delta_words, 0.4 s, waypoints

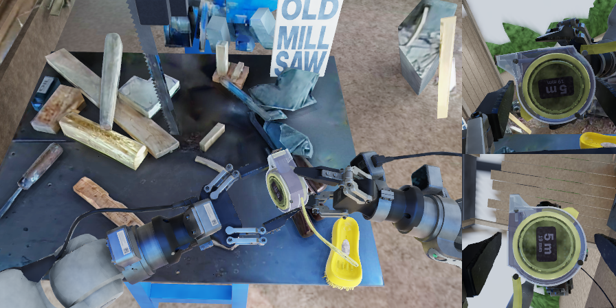R 82 478 299, -98 -18 12, -16 97 17, 87. L 77 478 293, 91 -11 39, 41 29 -86, 70. Camera 710, 0 81 59, 100 0 0

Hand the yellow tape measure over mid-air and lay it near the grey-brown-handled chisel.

R right 29 down 10 away 13 tipaway 1 tipright 2 open 1 L left 45 down 3 near 10 tipnear 2 ccw 2 tipleft 2 close 41
